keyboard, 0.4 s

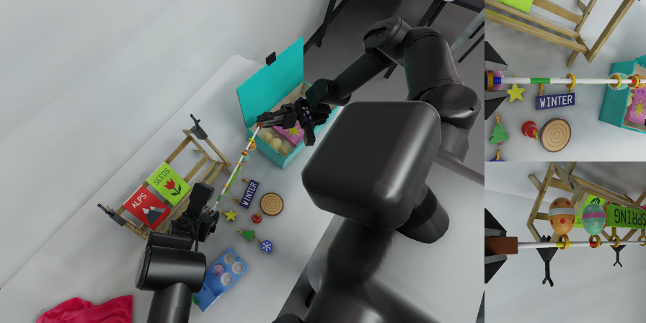R 68 791 545, -98 0 -20, 0 -100 1, 18. L -95 788 208, 26 82 52, 90 -1 -44, 21. Camera 989, 0 90 44, 100 0 0

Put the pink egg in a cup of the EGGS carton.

R> d1 s1 x18 L> a23 s47 x2
